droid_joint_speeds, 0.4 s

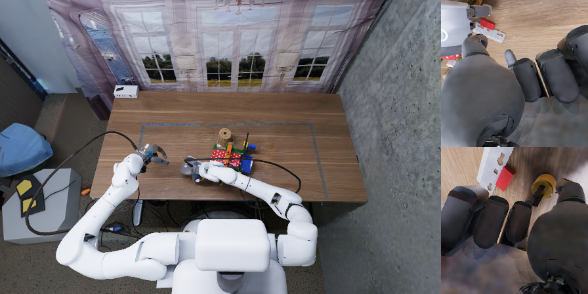R joints -18 -17 -70 -98 -64 5 46, 433 181 30, 20 -17 -97, -68 -73 -1, 42, tips -70 -134 235, -65 -185 235, -26 -135 139, -12 -143 129, 5 -151 122. L joints 83 71 -23 -132 -6 43 -33, 448 291 181, -18 -41 -89, 82 44 -37, 31, tips -70 148 218, -69 189 219, -32 147 125, -13 153 117, 9 153 118. Camera -107 31 1335, 48 0 -88, 1 -100 1

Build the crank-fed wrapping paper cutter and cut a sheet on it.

[-0.01, 0.00, -0.01, 0.06, -0.01, 0.01, -0.06, 0.52, 0.000, 0.000, 0.000, 0.000, 0.000, 0.000, 0.000, 0.000, 0.000, 0.000, 0.000, 0.000, 0.000, 0.000, 0.000, 0.00, 0.00, 0.00, 0.00, 0.00, 0.00, 0.00, 0.68, 0.000, 0.000, 0.000, 0.000, 0.000, 0.000, 0.000, 0.000, 0.000, 0.000, 0.000, 0.000, 0.000, 0.000, 0.000]
